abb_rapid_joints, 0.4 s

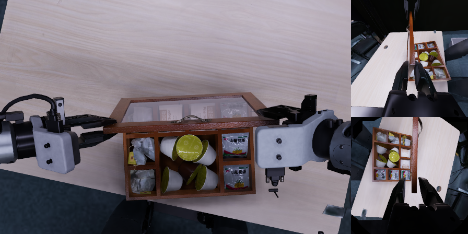R joints -59 -44 33 7 -5 10 79, 309 -70 223, 5 53 -85, 93 29 23, 27. L joints -8 74 -16 -2 -37 -19 -50, 244 152 221, 34 -82 -46, -94 -25 -25, 11. Camera 279 60 738, 1 0 -100, 25 -97 0
T_ROB_R: MoveAbsJ [-58.9,-43.6,32.8,6.8,-4.6,9.6,78.8], vmax, fine, tool0;
T_ROB_R: g_MoveTo 27.0;
T_ROB_L: MoveAbsJ [-7.5,74.5,-16.3,-1.6,-36.5,-18.8,-49.9], vmax, fine, tool0;
T_ROB_L: g_MoveTo 11.2;

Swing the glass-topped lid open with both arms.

T_ROB_R: MoveAbsJ [-59.1,-43.9,32.5,6.5,-4.4,9.4,78.9], vmax, fine, tool0;
T_ROB_R: g_MoveTo 29.9;
T_ROB_L: g_MoveTo 5.1;
